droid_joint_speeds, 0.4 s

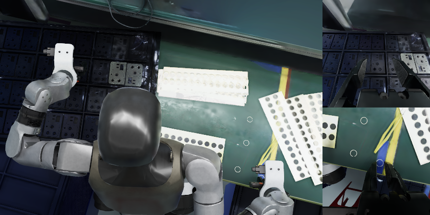R joints 49 -12 -52 -19 4 27 63, 3 -341 22, 50 1 -86, 0 -100 -1, 16. L joints -18 56 4 -22 -90 62 41, 314 215 99, 71 -3 -70, -4 -100 0, 57. Camera -133 -55 1151, 29 1 -96, 4 -100 0

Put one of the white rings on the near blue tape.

[-0.02, 0.00, 0.02, 0.05, -0.01, -0.04, -0.01, 0.89, 0.00, 0.00, 0.00, 0.00, 0.00, 0.00, 0.00, 0.31]
